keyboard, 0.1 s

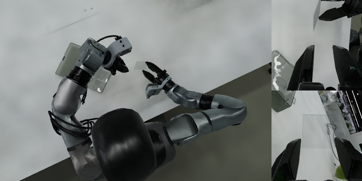R 45 726 183, -73 17 67, 22 -86 46, 46. L -38 670 170, 56 82 -10, 41 -38 -83, 26. Camera 846, 0 99 12, 100 0 0

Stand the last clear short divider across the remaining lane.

R> a5 r2 s2 i1 q2 l1 x46
